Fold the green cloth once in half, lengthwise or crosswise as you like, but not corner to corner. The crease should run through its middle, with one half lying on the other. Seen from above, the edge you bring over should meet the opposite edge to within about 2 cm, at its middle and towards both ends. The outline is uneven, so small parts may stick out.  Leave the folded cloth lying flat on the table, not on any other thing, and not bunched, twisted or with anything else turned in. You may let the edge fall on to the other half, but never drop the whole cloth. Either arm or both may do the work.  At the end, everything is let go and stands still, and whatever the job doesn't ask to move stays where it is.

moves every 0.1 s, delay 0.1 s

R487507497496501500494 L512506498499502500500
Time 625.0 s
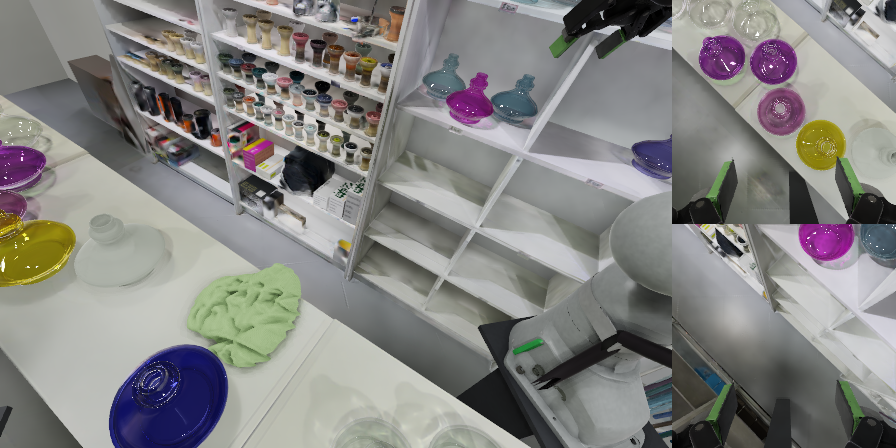C546 R605533391490587548598500520088e623490241 L347534338491589545598500520088e394490197

R475515493491502500494 L525512495498504501500
R462521490487503501494 L537516493497506501500
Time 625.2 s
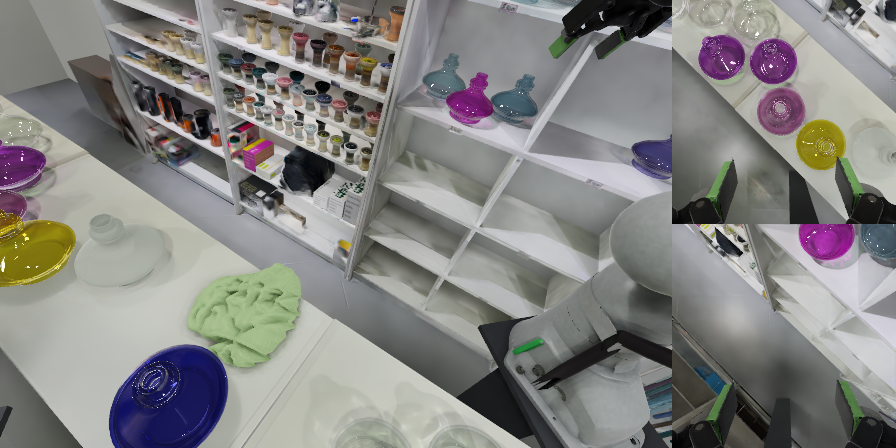C546 R604533391491588547598499520085e623490241 L347535338491589545598500520088e394490197

R465518492489502501500 L535513493497505501500
R463517492488502501493 L538512490498505501500
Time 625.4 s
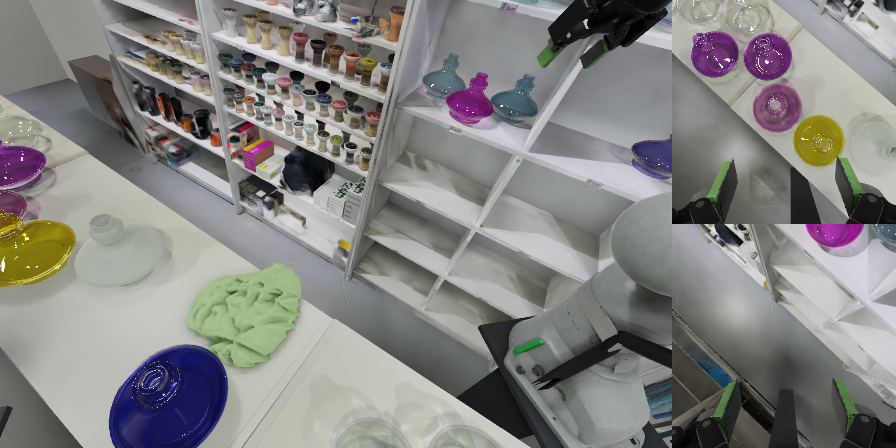C546 R600537389492590542598500519082e622488243 L352538338492590543599501516088e394490196

R462516491487503501493 L541512488498504501500
R457517490485503502493 L546514486498504501500
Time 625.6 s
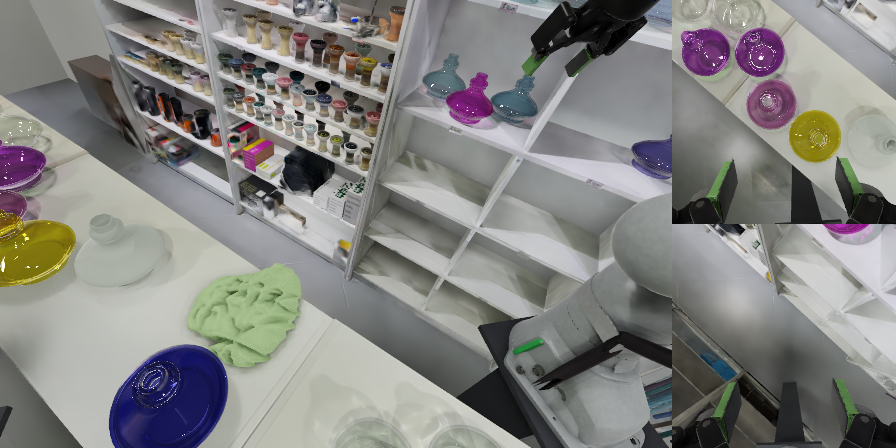C546 R595541388492592538598501518079e622486245 L356540338492591541599503513088e393491196

R464511493488503501500 L538511487500503500500
R463512493487503501494 L538512487500503500500
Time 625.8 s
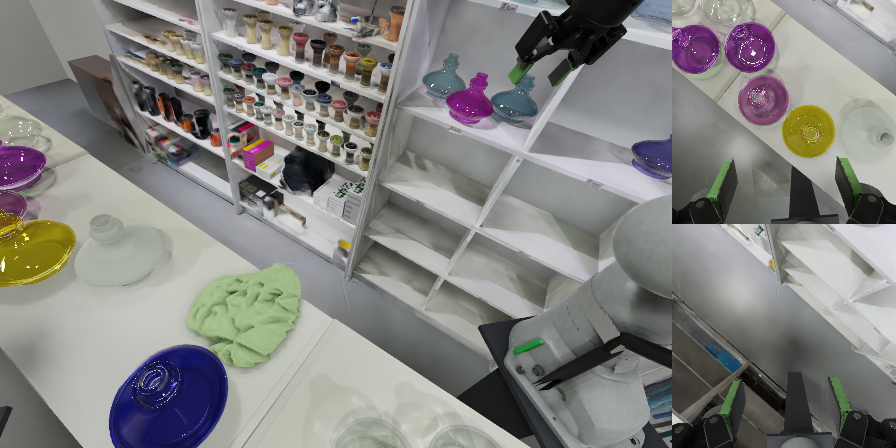C546 R590544386492594532599502516075e622484248 L362542337492592539599504510088e392492194

R461513492486503502494 L538513486499504500500
R456516490485503502494 L543515485498504501500
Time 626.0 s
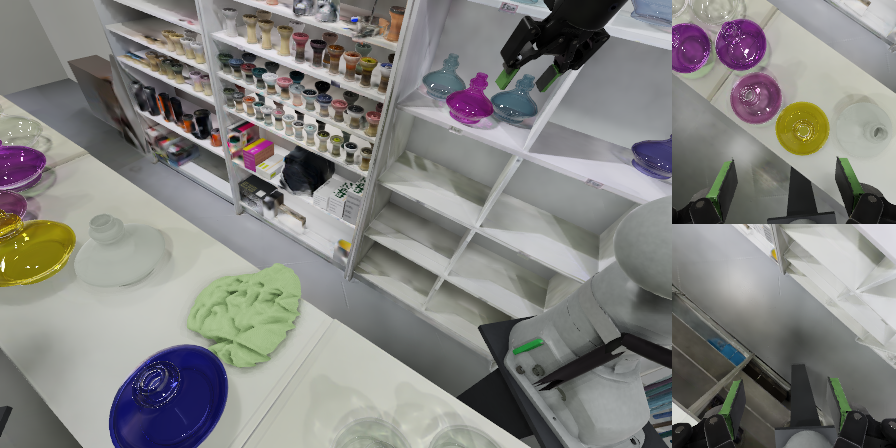C546 R585547385493596527599503515072e621481252 L366544336493592539600504508088e391493193

R464511493488503501500 L535511487499503501500
R463512493487503501494 L536512487499503501500
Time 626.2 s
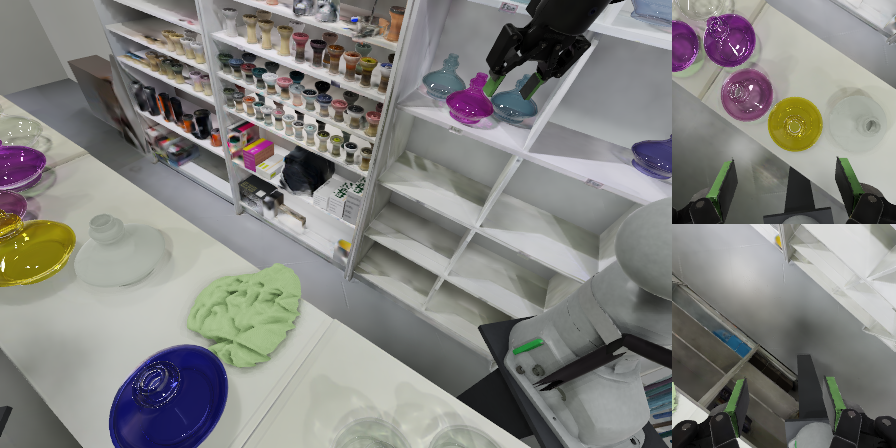C546 R580550384492597521599505514069e621478256 L372547335493593537600505504088e390494192

R461514492486503501494 L537513487499503500500
R456516490485504501494 L542515486499504500500
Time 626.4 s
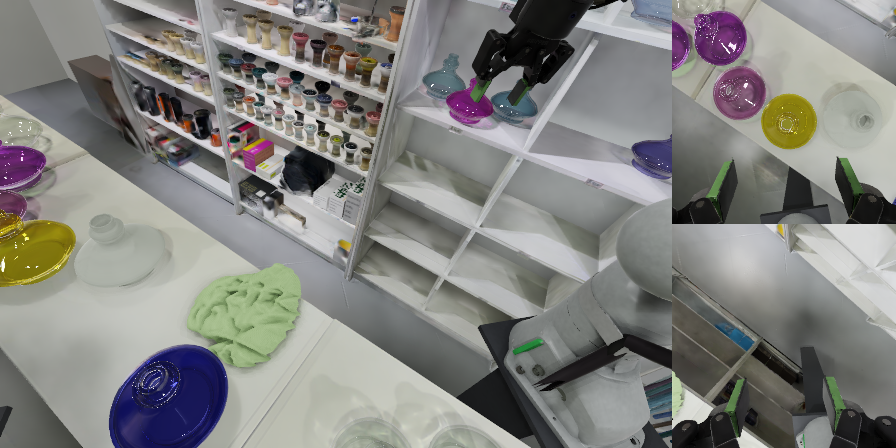C546 R575552383493598516599506512066e620475260 L377549334494593536600506502088e389495191

R463512492487503501500 L534512487
R462513492487503501493 L534512487499503501500
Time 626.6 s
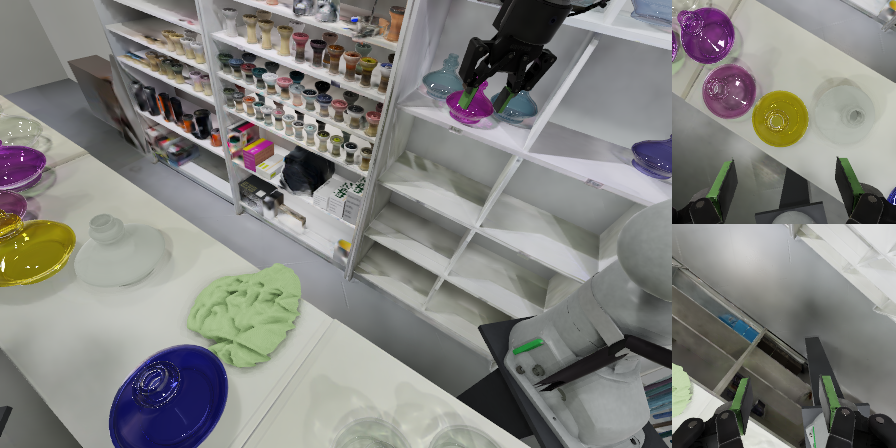C546 R570556382493599510599506510063e619473264 L382551333494594534600506499088e387495191

R460513491486503501493 L536513487499503501500
R456516489485504501494 L540515486498504501500
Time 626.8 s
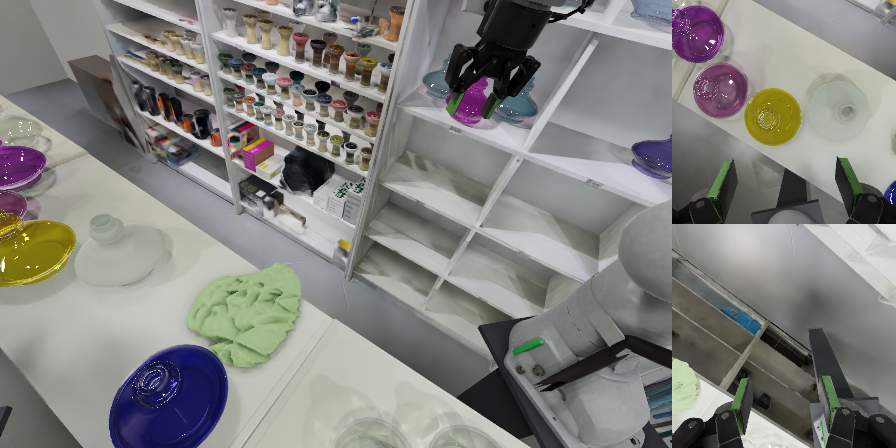C546 R565558381492600504599507509060e617470269 L387553332495594533600507496088e385495190

R463512492487503501500 L533513488498503500500
R461513492487503501494 L534514488498503500500
